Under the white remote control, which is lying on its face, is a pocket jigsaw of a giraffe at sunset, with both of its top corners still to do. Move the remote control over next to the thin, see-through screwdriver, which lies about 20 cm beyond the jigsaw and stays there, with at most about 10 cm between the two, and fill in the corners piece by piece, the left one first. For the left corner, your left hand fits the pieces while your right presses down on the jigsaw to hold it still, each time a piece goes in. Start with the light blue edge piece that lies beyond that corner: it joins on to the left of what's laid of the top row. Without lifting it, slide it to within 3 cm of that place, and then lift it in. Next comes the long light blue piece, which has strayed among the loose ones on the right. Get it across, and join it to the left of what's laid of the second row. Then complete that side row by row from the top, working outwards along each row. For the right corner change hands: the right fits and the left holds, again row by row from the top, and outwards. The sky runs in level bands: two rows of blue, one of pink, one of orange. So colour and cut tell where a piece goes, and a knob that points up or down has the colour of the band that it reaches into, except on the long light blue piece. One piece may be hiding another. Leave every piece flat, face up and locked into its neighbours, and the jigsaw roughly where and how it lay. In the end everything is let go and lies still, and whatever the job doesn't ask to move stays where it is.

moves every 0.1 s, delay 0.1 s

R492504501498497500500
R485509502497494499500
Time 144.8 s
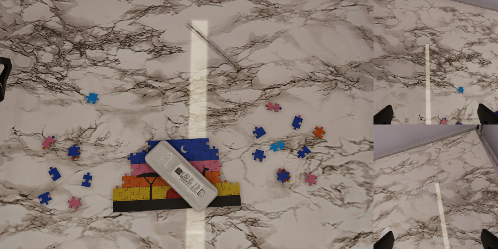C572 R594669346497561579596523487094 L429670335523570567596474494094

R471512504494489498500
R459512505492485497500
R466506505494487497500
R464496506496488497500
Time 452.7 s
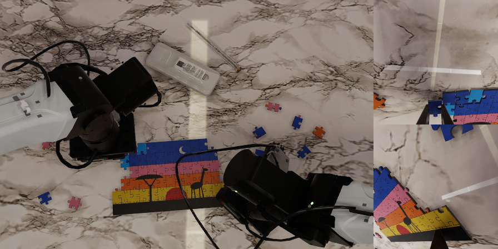C572 R520711293456588520569547445000 L474710313506600500599494509013

R510506503500503495500 L499498501
R510506503500503495500 L499498501
R510506503500503495500 L499498501
R510506503500503495500
R510506503500503495500
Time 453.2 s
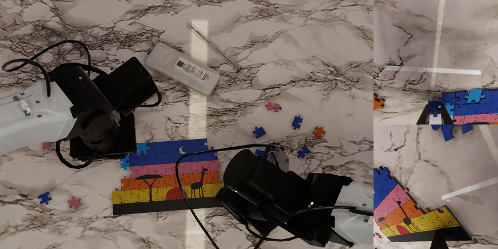C572 R520711293456588520569547445000 L474710313506600500600494508013

R510506503500503495500
R510506503500503495500
R510506503500503495500
R510506503500503495500
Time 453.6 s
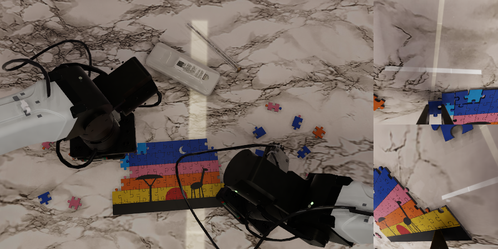C572 R520711293456588520569547445000 L474710313506600500600494507013

R510506503500503495500
R510506503500503495500 L500500501
R510506503500503495500 L500502501501499499500
R510506503500503495500 L500504501
R510506503500503495500 L500504501
R510506503500503495500 L501502502
R510506503500503495500 L502501503
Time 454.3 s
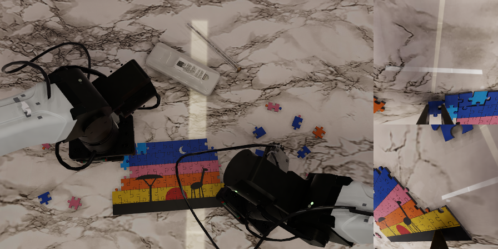C572 R520711293456588520569547445000 L474712312506600500600494507013

R510506503500503495500 L501501502
R510506503500503495500 L501501502
R510507503500503495500
R510506503500503495500
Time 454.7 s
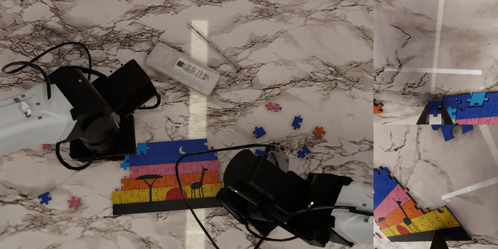C572 R520711293456588520569547445000 L474712313506600501600494507013

R510506503500503495500
R510506503500503495500
R510506503500503495500
R510506503500503495500
R510507503500503495500
R510506503500503495500
R510506503500503495500
R510506503500503495500
R510506503500503495500
R510506503500503495500
R510506503500503495500
R510506503500503495500 L499497500
R510506503500503495500 L500494500
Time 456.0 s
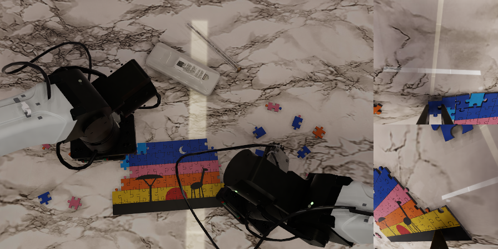C572 R520711293456588520569547445000 L474712313507600501599493508013

R510506503500503495500 L500494500
R510506503500503495500 L501494501
R510506503500503495500 L501483501
R510506503500503495500 L501472501
R510506503500503495500 L501465500
R510507503500503495500 L503458501
R510506503500503495500 L503472500
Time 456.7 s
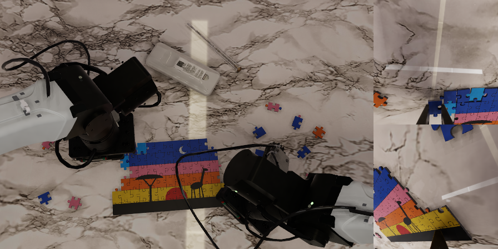C572 R520711293456588520569547445000 L474708312505600500600495508013

R510506503500503495500 L503485500
R510506503500503495500 L504497500
R510506503500503495500 L504502501
R510506503500503495500 L503505501
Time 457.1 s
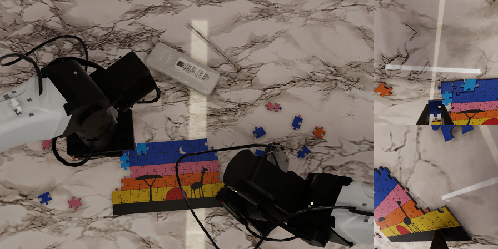C572 R520711293456588520569547445000 L474706312505600500599495509013

R510506503500503495500 L502508500
R510506503500503495500 L502510500
R510506503500503495500 L502507500
R510506503500503495500 L502508501
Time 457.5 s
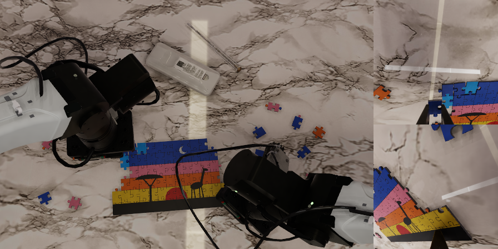C572 R520711293456588520569547445000 L474707313506600501599494508013

R510506503500503495500 L501511501
R510506503500503495500 L501510501
R510506503500503495500 L500509500
R510506503500503495500 L500505500
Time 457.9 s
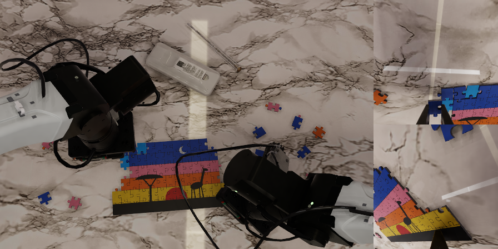C572 R520711293456588520569547445000 L474709313506600501599493508013

R510506503500503495500 L500504500
R510506503500503495500 L500504500
R510506503500503495500 L500504500
R510506503500503495500 L500503500
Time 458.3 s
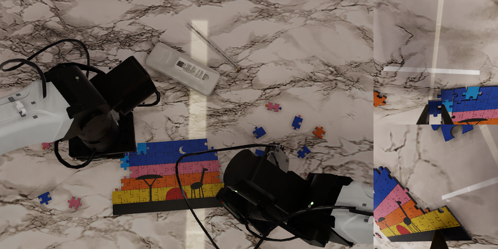C572 R520711293456588520569547445000 L474709313507600501599493508013

R510506503500503495500 L499503500
R510506503500503495500
R510506503500503495500
R510506503500503495500
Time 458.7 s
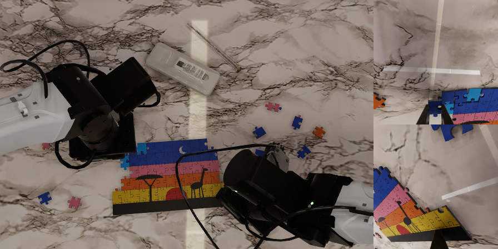C572 R520711293456588520569547445000 L474710313506600501599494508013

R510506503500503495500
R510506503500503495500
R510506503500503495500
R510506503500503495500 L500501501
R510506503500503495500 L500503501
R510506503500503495500 L500504501
R510506503500503495500 L500504501
R510506503500503495500 L500504501
R510506503500503495500 L500503501
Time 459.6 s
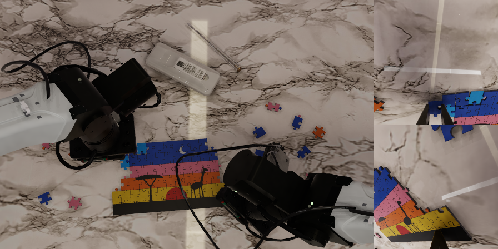C572 R520711293456588520569547445000 L474711313506600501599494508013

R510506503500503495500 L500502501
R510506503500503495500 L500502501
R510506503500503495500
R510506503500503495500
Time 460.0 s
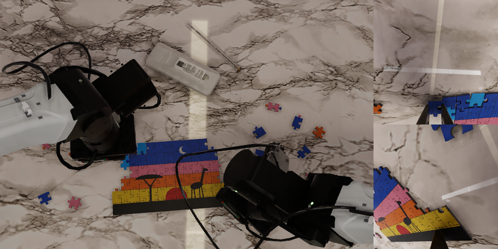C572 R520711293456588520569547445000 L474712313506600501599494508013

R510506503500503495500
R510506503500503495500
R510506503500503495500
R510506503500503495500
R510506503500503495500
R510506503500503495500
R510506503500503495500
R510507503500503495500
R510506503500503495500
R510506503500503495500
R510506503500503495500
R510506503500503495500 L500498500500500501514
R510506503500503495500 L500496500500500501510
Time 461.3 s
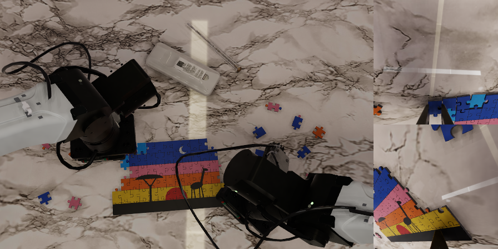C572 R520711293456588520569547445000 L474712313506600501599494508016

R510506503500503495500 L500496500500500501506
R510506503500503495500 L501496501
R510506503500503495500 L502485501
R510506503500503495500 L502474501
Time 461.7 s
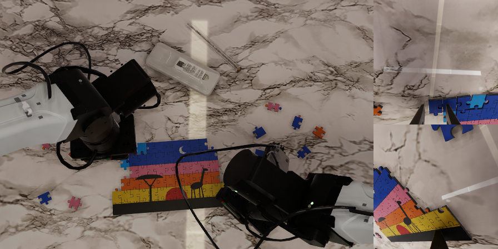C572 R520711293456588520569547445000 L474712313506600501599494508023

R510506503500503495500 L501465501
R510507503500503495500 L503457502
R510506503500503495500 L502460502
R510506503500503495500 L501463500
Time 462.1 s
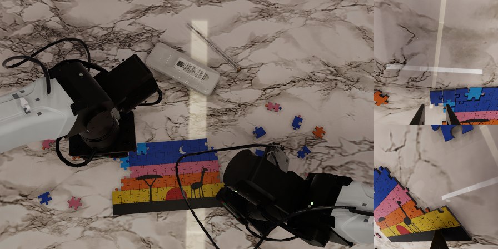C572 R520711293456588520569547445000 L474708313504600499600496508023

R510506503500503495500 L502473501502500497500
R510506503500503495500 L503481502502500497500
R510506503500503495500 L505486504503500497500
R510506503500503495500 L505489504503500497500
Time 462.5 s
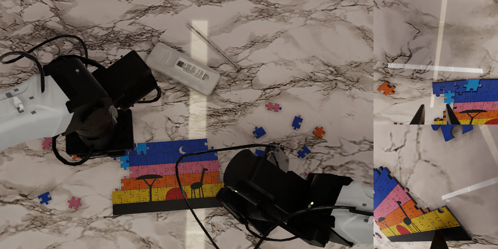C572 R520711293456588520569547445000 L473706312504600499600497508023

R510506503500503495500 L506492504503500497500
R510506503500503495500 L506495504503500497500
R510506503500503495500 L505495504502500497500
R510506503500503495500 L504495503502500498500
R510506503500503495500 L503495502
R510506503500503495500 L502495501
R510506503500503495500 L502495501
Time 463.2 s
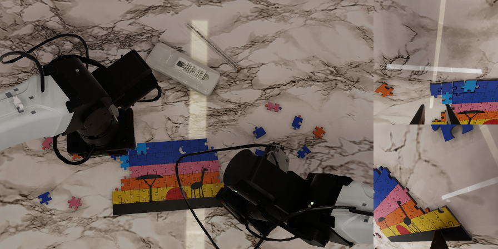C572 R520711293456588520569547445000 L474705313504600500600496508023

R510506503500503495500 L502495501
R510506503500503495500 L502495501
R510506503500503495500 L502495501
R510506503500503495500 L502495501
R510506503500503495500 L502495501
R510507503500503495500 L502495501
R510506503500503495500 L503495501
R510506503500503495500 L503495501
R510506503500503495500 L503495501
R510506503500503495500 L501488500501500499495
R510506503500503495500 L499480499501500500495
R510506503500503495500 L499489500500500501495
R510506503500503495500 L499500500499500502495
R510506503500503495500 L498511498498500504495
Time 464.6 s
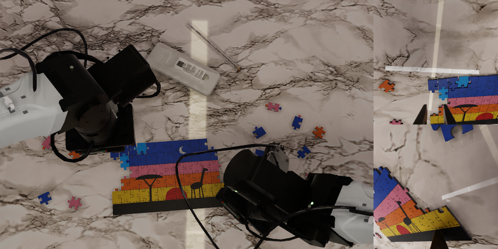C572 R520711293456588520569547445000 L474701314507600502599493508016

R510506503500503495500 L497517497497500505495
R510506503500503495500 L497519497497500505495
R510506503500503495500 L497522498497499505495
R510507503500503495500 L497524498497499506495
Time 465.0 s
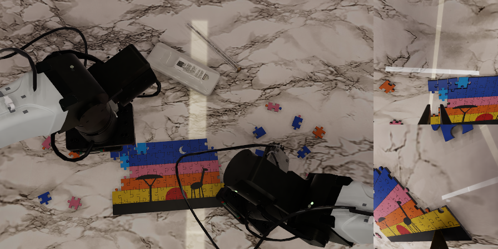C572 R520711293456588520569547445000 L474702314505600502600494508008

R510506503500503495500 L497522497497499505495
R510506503500503495500 L497523496496500506495
R510506503500503495500 L497523496496500506500
R510506503500503495500 L497522496496500505500
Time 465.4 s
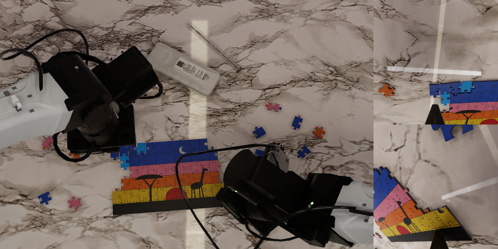C572 R520711293456588520569547445000 L474705314503600502600497508000

R510506503500503495500 L498519496497500505500
R510506503500503495500 L498515496498500504508
R510506503500503495500 L498514496498500503500
R510506503500503495500 L498514496497500503500
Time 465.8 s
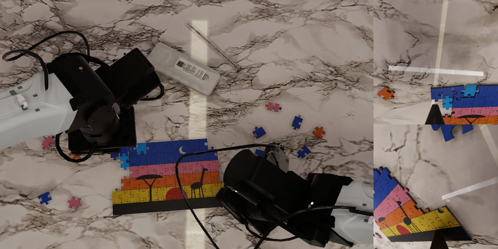C572 R520711293456588520569547445000 L473706314502600502600498508000

R510506503500503495500 L498514495497500503500
R510506503500503495500 L498514495497500504500
R510506503500503495500 L498511495498500503500
R510506503500503495500 L499505496
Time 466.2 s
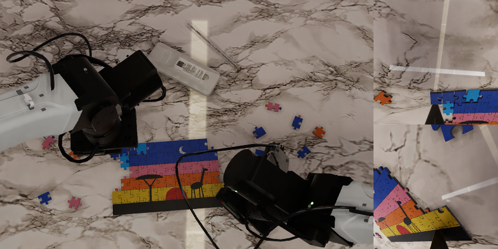C572 R520711293456588520569547445000 L474709314500600500600500508000

R510506503500503495500 L499501498
R510506503500503495500
R510506503500503495500 L498500500
R510506503500503495500 L498500500
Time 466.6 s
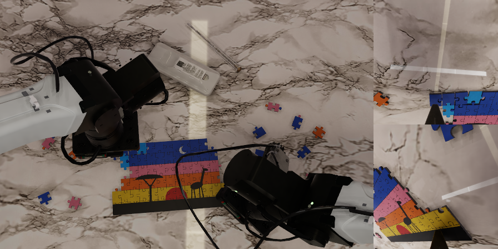C572 R520711293456588520569547445000 L474710313499600500600501508000

R510506503500503495500
R510507503500503495500
R510507503500503495500
R510506503500503495500
R510506503500503495500
R510506503500503495500 L500501499
R510506503500503495500 L500503498
R510506503500503495500 L501505498
R510507503500503495500 L502505499
R510506503500503495500 L503504501
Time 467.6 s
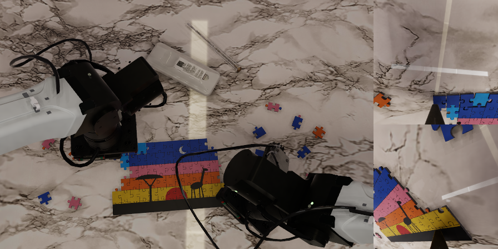C572 R520711293456588520569547445000 L473711313499600499600501508000

R510506503500503495500 L503505500
R510506503500503495500 L502504500
R510506503500503495500 L501504499
R510506503500503495500 L502504499
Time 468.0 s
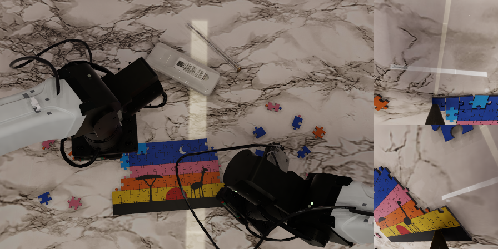C572 R520711293456588520569547445000 L473711313500600500600500509000

R510506503500503495500 L502503499
R510506503500503495500 L502503499
R510506503500503495500 L501503499
R510506503500503495500 L501503499
R510506503500503495500 L501503499
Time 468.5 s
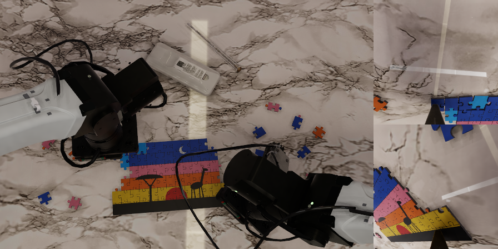C572 R520711293456588520569547445000 L473711313500600500600500508000

R510506503500503495500 L500503499
R510506503500503495500
R510506503500503495500
R510506503500503495500
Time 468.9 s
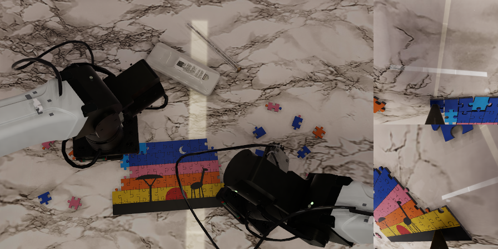C572 R520711293456588520569547445000 L474712313500600500600500508000

R510506503500503495500
R510506503500503495500
R510506503500503495500
R510506503500503495500 L500500501
R510506503500503495500 L500500502
R510506503500503495500 L500500502
R510506503500503495500 L500499503
R510506503500503495500 L500499503
R510507503500503495500 L500500503
R510506503500503495500 L500499503
R510506503500503495500 L500499503
R510506503500503495500 L500499503
R510506503500503495500 L501499502
R510506503500503495500
R510506503500503495500
R510506503500503495500
R510506503500503495500
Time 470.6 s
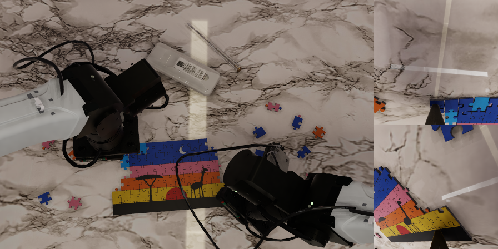C572 R520711293456588520569547445000 L474712313499600499600501508000

R510506503500503495500
R510506503500503495500
R510506503500503495500
R510506503500503495500
R510506503500503495500
R510506503500503495500
R510506503500503495500
R510506503500503495500 L501500502
R510506503500503495500 L501500502
R510506503500503495500 L500500502
R510506503500503495500 L500500502
R510506503500503495500
R510506503500503495500
R510506503500503495500
R510506503500503495500
R510506503500503495500
R510506503500503495500
R510506503500503495500
R510506503500503495500
R510506503500503495500
R510506503500503495500
R510506503500503495500
R510506503500503495500
R510506503500503495500
R510506503500503495500
R510506503500503495500
R510506503500503495500
R510506503500503495500
R510506503500503495500 L500500499
R510506503500503495500 L499499498
R510506503500503495500 L499496498
R510506503500503495500 L499493498
R510507503500503495500 L499493498
R510506503500503495500 L500494499
R510506503500503495500 L501482500
R510506503500503495500 L501472500
R510506503500503495500 L500463498
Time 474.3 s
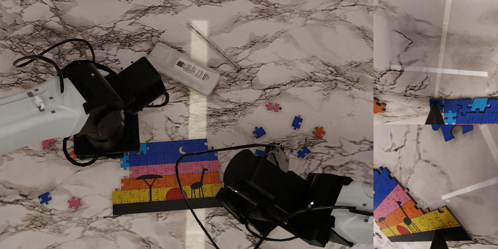C572 R520711293456588520569547445000 L474711314500600500600500508000

R510506503500503495500 L497460495
R510506503500503495500 L493465492
R510506503500503495500 L492468491
R510506503500503495500 L494477492
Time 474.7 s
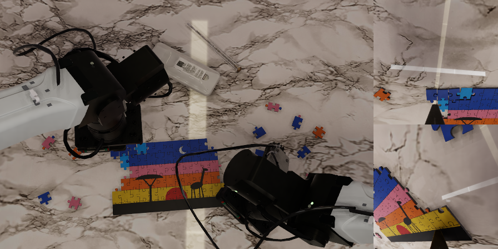C572 R520711293456588520569547445000 L475705315499600500600501508000

R510506503500503495500 L495484493
R510506503500503495500 L497489495
R510506503500503495500 L498492495
R510506503500503495500 L498495495
R510506503500503495500 L498498495
R510506503500503495500 L498498495
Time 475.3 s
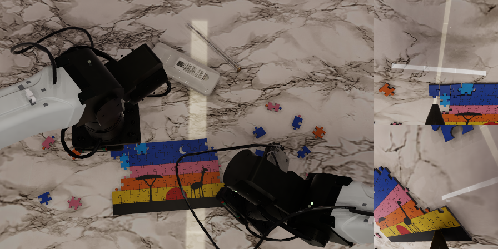C572 R520711293456588520569547445000 L475704315500600500600501508000

R510507503500503495500 L497497494
R510506503500503495500 L495498493
R510506503500503495500 L494498492
R510506503500503495500 L494498492
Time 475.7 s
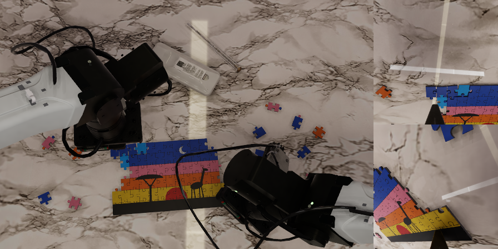C572 R520711293456588520569547445000 L475704315501600501600499508000

R510506503500503495500 L494498492
R510506503500503495500 L495496493
R510506503500503495500 L498494495
R510506503500503495500 L499493496
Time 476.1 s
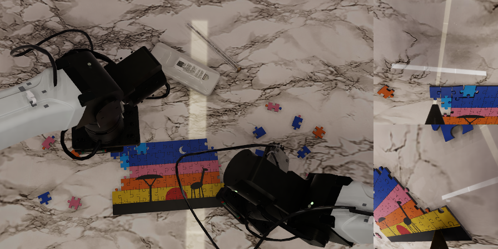C572 R520711293456588520569547445000 L474705314499600500600501508000

R510506503500503495500 L499494497
R510506503500503495500 L498497497
R510506503500503495500 L498500498
R510507503500503495500 L499502498
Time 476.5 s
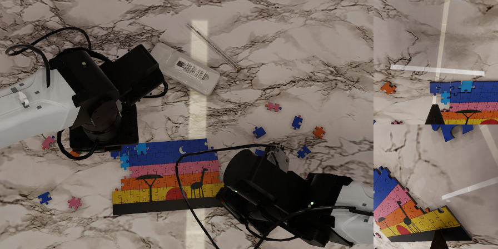C572 R520711293456588520569547445000 L474703314500600500600500508000

R510506503500503495500 L499502499
R510506503500503495500
R510506503500503495500
R510506503500503495500
R510506503500503495500 L495498496499505500514
R510506503500503495500 L489494491499510500507
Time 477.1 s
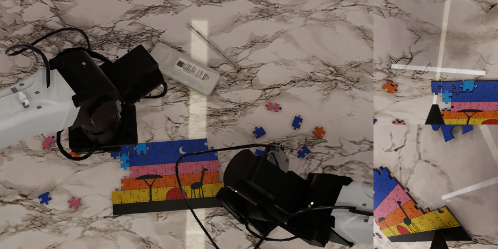C572 R520711293456588520569547445000 L473704314500600500600500508003

R510506503500503495500 L479494483500518500505
R510506503500503495500 L473492477500524498500
R510506503500503495500 L471492475501529497507
R510506503500503495500 L473494477501531496506
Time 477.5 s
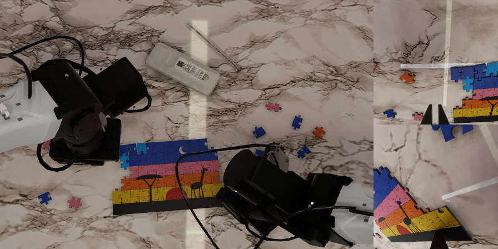C572 R520711293456588520569547445000 L464703306497600498599503490009

R510506503500503495500 L475497479502532495508
R510506503500503495500 L475499480501532495500
R510506503500503495500 L475499480501532495507
R510506503500503495500 L477499481501532495505
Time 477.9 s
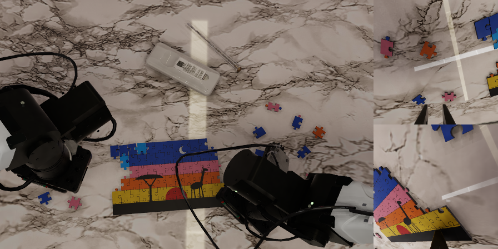C572 R520711293456588520569547445000 L453702297497600498593502462018

R510506503500503495500 L486499489501524495500
R510506503500503495500 L491500492501524496505
R510506503500503495500 L493500494500525496500
R510506503500503495500 L495509495499528497507
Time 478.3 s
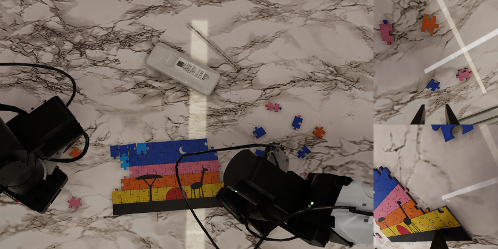C572 R520711293456588520569547445000 L446701293498600499581501441025

R510506503500503495500 L499514498499527496500
R510506503500503495500 L504516501500523496500
R510506503500503495500 L507516503500521496500
R510506503500503495500 L508514504500519495500
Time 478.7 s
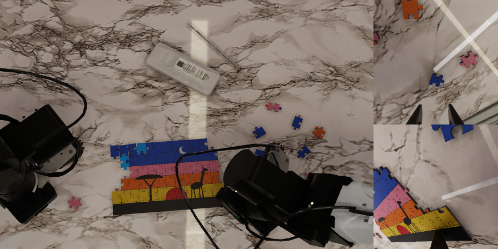C572 R520711293456588520569547445000 L444705291498600499566500425029

R510506503500503495500 L509514504499518496500
R510506503500503495500 L507515503499516497500
R510506503500503495500 L507512503498512497500
R510507503500503495500 L507512502498513497500
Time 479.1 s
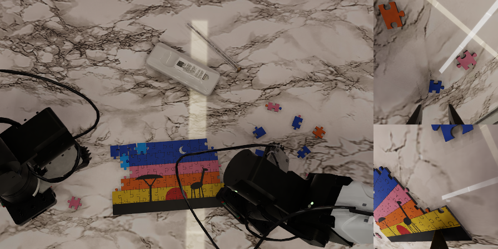C572 R520711293456588520569547445000 L444707291499600499554500416029

R510506503500503495500 L507512503498514497500
R510506503500503495500 L506512502498512497500
R510506503500503495500 L506510501498508497500
R510506503500503495500 L506507501498504497500
